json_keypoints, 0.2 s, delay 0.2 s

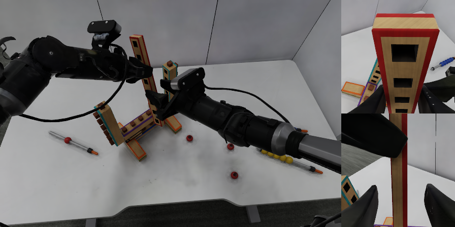R 344 29 281, 66 73 -18, 71 -68 -17, 46. L 371 62 324, 44 -66 -61, -60 -72 35, 31. Camera -3 8 704, 54 -2 -84, -5 -100 -1
{"right": {"points": [265.1, -59.3, 303.0, 320.1, 51.2, 286.9, 367.4, 6.1, 275.5]}, "left": {"points": [317.8, 140.8, 397.2, 355.5, 43.1, 333.3, 386.0, 80.1, 315.3]}}

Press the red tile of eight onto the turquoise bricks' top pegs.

{"right": {"points": [280.2, -41.8, 298.6, 336.4, 67.5, 282.0, 381.0, 25.3, 271.7]}, "left": {"points": [317.6, 141.0, 396.9, 364.7, 54.4, 327.8, 376.6, 68.8, 320.7]}}
